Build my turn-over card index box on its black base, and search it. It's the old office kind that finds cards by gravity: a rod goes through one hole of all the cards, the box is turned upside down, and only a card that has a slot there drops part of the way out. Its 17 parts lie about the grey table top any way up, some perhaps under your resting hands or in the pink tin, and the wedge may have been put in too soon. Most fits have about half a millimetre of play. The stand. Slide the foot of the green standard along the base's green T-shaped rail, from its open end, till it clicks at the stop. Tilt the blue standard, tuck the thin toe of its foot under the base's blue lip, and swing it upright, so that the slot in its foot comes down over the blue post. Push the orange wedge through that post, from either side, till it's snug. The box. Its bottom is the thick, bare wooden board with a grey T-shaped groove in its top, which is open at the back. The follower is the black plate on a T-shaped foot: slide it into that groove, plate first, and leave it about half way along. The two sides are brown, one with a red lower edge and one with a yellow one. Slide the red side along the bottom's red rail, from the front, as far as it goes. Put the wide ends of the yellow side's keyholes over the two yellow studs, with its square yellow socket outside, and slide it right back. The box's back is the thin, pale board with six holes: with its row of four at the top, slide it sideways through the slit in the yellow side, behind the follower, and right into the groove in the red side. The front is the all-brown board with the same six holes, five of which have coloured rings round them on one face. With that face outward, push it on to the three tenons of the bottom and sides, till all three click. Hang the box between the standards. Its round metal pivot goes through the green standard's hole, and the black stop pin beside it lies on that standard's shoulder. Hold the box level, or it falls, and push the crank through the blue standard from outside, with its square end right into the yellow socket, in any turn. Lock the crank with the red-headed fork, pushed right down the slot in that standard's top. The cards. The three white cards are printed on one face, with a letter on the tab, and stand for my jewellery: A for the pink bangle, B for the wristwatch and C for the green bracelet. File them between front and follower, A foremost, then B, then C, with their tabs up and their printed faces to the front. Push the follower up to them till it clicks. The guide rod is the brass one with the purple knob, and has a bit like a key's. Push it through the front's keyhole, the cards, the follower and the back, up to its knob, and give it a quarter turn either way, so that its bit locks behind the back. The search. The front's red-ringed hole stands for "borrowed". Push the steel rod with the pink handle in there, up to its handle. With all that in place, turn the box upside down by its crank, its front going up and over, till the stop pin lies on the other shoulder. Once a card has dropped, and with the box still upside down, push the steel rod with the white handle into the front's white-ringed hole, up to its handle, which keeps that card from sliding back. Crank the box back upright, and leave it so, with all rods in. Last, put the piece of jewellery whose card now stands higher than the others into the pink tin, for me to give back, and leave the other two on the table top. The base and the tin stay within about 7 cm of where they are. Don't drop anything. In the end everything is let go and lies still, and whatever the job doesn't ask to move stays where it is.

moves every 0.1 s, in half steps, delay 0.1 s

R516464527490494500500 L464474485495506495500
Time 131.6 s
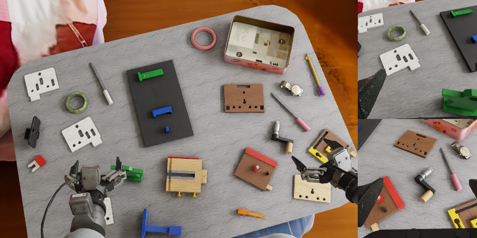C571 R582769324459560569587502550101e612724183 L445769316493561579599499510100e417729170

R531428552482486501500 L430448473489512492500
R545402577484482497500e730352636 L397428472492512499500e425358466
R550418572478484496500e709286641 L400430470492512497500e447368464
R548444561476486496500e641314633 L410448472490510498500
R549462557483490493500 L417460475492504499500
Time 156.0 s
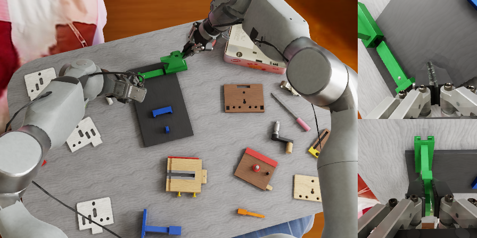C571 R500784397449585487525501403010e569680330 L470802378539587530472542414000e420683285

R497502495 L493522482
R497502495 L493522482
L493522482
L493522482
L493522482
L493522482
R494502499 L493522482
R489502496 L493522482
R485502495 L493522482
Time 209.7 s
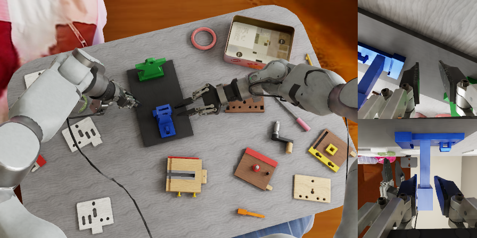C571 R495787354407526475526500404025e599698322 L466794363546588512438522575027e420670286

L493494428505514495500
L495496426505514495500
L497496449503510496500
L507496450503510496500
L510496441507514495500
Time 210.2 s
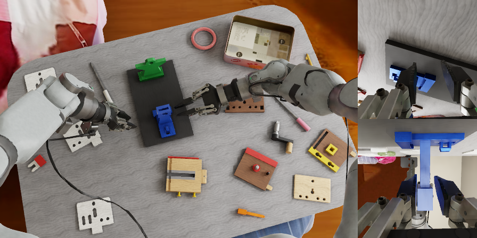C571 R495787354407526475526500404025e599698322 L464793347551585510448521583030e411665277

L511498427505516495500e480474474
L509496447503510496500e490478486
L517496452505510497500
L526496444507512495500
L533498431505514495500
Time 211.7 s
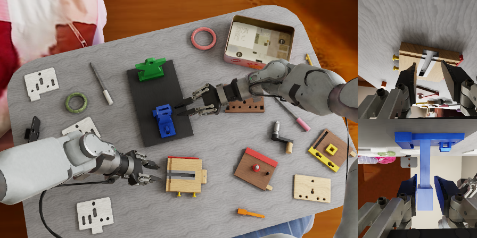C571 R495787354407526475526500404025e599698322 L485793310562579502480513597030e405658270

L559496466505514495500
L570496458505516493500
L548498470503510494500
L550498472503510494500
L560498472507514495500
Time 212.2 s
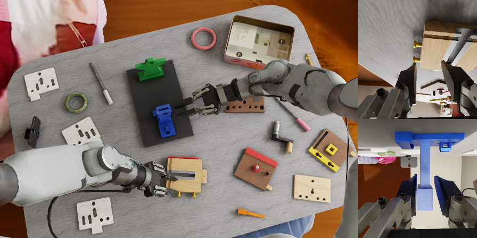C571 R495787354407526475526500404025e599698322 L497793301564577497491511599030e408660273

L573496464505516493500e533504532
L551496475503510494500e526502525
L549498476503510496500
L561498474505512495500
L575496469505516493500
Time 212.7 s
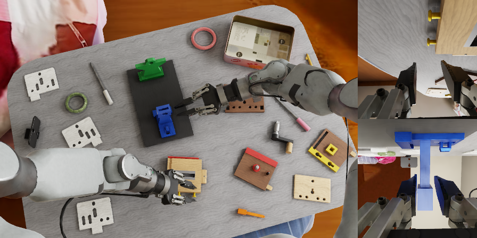C571 R495787354407526475526500404025e599698322 L510794296566575494502507600030e414661279

L551498478503510496500
L548498482503510496500
L552498483505510495500
L554496483505510495500
L543496485503508496500
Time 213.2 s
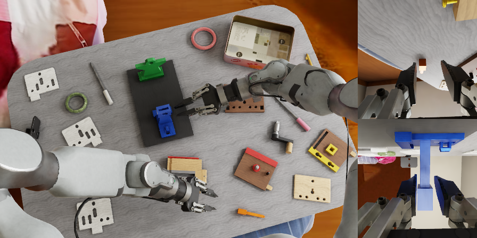C571 R495787354407526475526500404025e599698322 L524794290568573490513502599030e421665285

L528498491502506498500
L521504496e494526499
L519506497e489532496
L521504496501500496500
L518504499
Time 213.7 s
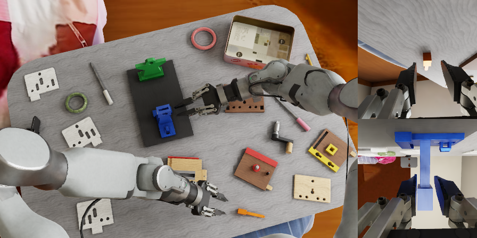C571 R495787354407526475526500404025e599698322 L531795287568572488517501598030e423669287

L516504499500502498500
L516504499
L514504499e492526497
L512504500e487526494
L508500501
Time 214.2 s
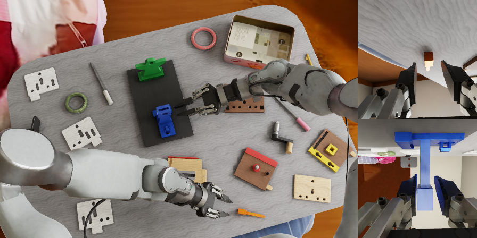C571 R495787354407526475526500404025e599698322 L535796286568572487519500598030e424674288

L504498503
L502498502
L502498502
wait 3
L514510499
L525520498
L525518496500502498500
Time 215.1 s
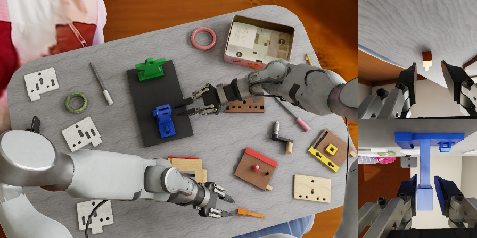C571 R495787354407526475526500404025e599698322 L536797287569571487519500598030e424676288

L519516497
L516514499
L514512499e502524500
L512512500e500522498
L511508498
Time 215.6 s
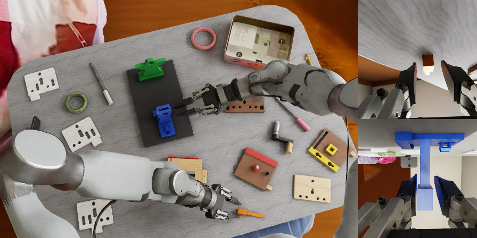C571 R495787354407526475526500404025e599698322 L542801286569571487519500598030e427682290

L511510498
L512510500
L508508499
L504504501
hold
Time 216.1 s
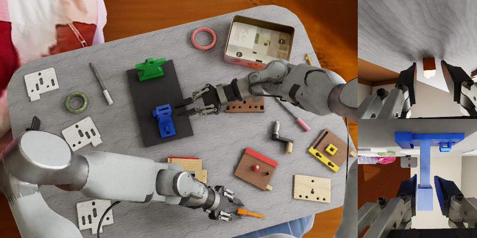C571 R495787354407526475526500404025e599698322 L544804285569571486519500598030e428685290

hold
hold
L502500500500500500470
L500500500500500500470
L500500500500500500481
L500500500500500500487
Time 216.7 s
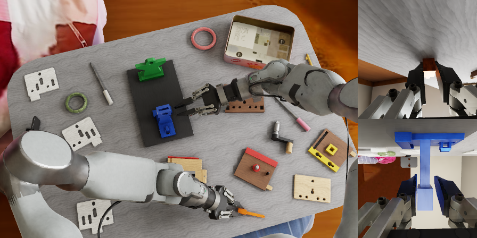C571 R495787354407526475526500404025e600697322 L544804285569571486519500598014e428684290

L500500500500500500487
L500500500500500500487
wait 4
R503500496494510489476 L500478500
R505502495489522480476 L500456500
R506494487489520480486 L488438510500498498490
R503496482489516482500 L476434518500496500490
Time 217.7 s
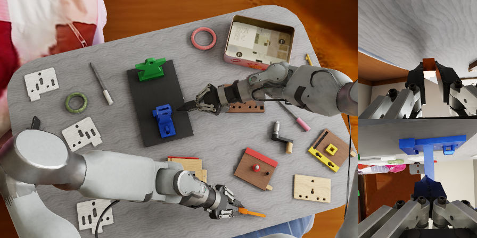C571 R496788355408534484515493401000e603691322 L543799285569571487519500598014e427681290

R502496488492514486500 L474446520502494500490
R504498489492514486500 L467460527502494498490
R504500489490514486500 L450472532500492500490
R502496490490516486500 L440476542500490502490
R501498494495510491500 L465484524500494500490
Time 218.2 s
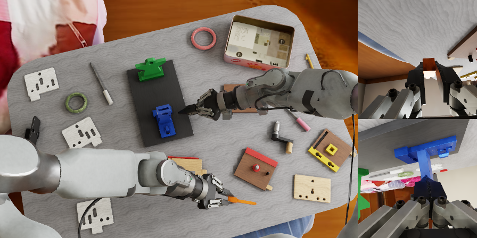C571 R497789353412547494499484401000e608682321 L534788292570571491513500599014e418671284

R501496492495508491500 L465488526500494500490
R505502495492514486500e498468502 L449488534500492500490
R503498494492516486500e498464502 L437488548502488500490
R502500490495508491500 L460492530500492500490
R502500490495508491500 L461494528500494500490
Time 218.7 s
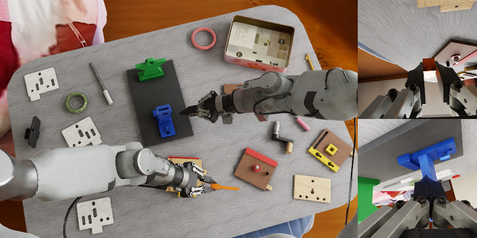C571 R497789353417555501486480403000e609676321 L523785300571571496506499600014e411667278

R505504497492514486500 L451492536500492500490
R503498494490516486500 L436494550502490502490
R501496494495510491500 L460496531500494500490
R499498492495510491500 L460498531500492500490
R505504495492514486500 L449498536500490500490
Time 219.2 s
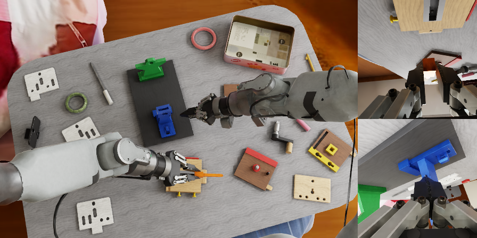C571 R498790352423563506474477406000e609672321 L512784308571571500500500600014e406665273

R501500494493514484500 L437498546500490500490e489484484
R497496495495508491500 L460498531500494500490e497486493
R497496493495508493500 L456502533502494502490
R505504497494514487500 L449502536500492500490
R499500494493516484500 L435504547500488500490
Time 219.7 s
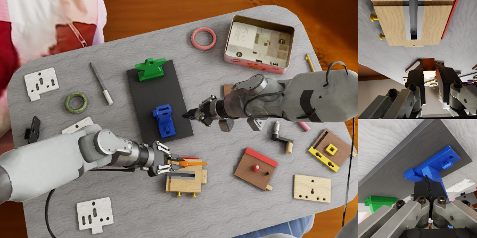C571 R500791352433573511458475413000e608668321 L500784316571571505493500600014e404663269

R495496493495508491500 L460502530502492500490
R497496495495508493500 L461506528502492502490
R504502499494514487500 L451508534500492500490
R499500496493516484500 L437510544500490500490
R497498495495508491500 L459510527500494500490
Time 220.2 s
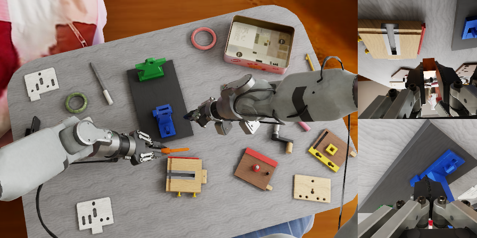C571 R501792351444582514444476421000e604666322 L488785326570571511486499599014e401664267

R499498496497508491500 L461512528500494500490
R505502497494514487500 L452516532498490500490e503506507
R497500493492514486500 L440520542500488500490e503510507
R498498500495508491500 L459516523
R500500500494512489500 L463524524500494502490
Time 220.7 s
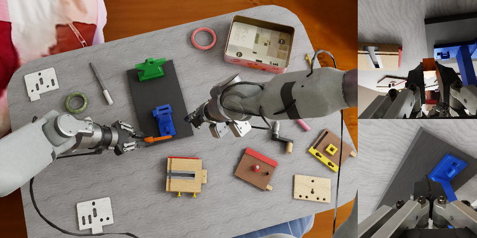C571 R501793350454588515434478428000e600664324 L477788333569570515479499598014e401666267

R506502501491520482500 L458534529498492500490
R498498500494514487500 L463530528500492500490
R500500502495516485500 L487532518
R506506499490522478500 L508534514
R493516503493516484500 L509524506
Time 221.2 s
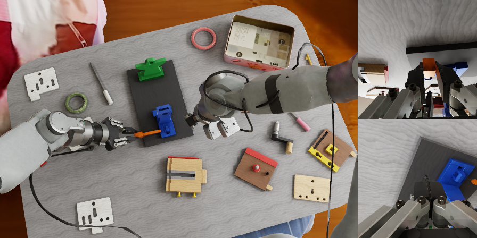C571 R503794349471595514420484442000e591663326 L469796339568571519474499597014e402672269

R492528511497508493500 L502508502
R499534506499506496500
R502520502
R502516500
R502518502
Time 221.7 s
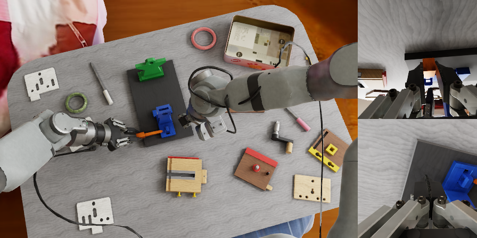C571 R501799350477597513416487448000e584666328 L470799340568571519474499597014e403674270

R500518500
R500516500
R504512499
R507510495
R510512492
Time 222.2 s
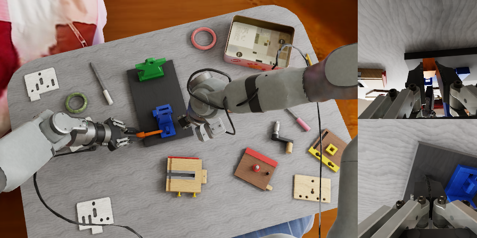C571 R501802350477596513416487448000e583668328 L470798340568571519474499597014e403674270

R512514490
R512512492
R512512492
R512512492
R512512492
R512512492
R512512492
R512512492
R512512492
R512512492
R512512492
R512512492
R512512492
R512512492
R512512492 L509500504498498500490
R512512492 L517500505
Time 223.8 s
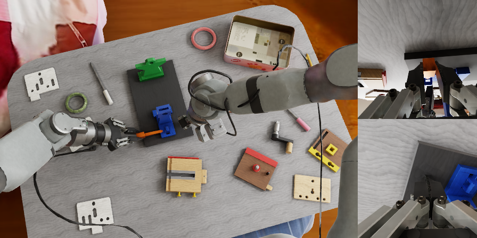C571 R501802350476596514416487448000e583668328 L470798340568571519474499597014e403674270

R512512492 L520500503
R512512492 L512500500
R512512492 L510500500
R512512492 L512500502
R512512492 L516500503500498500490
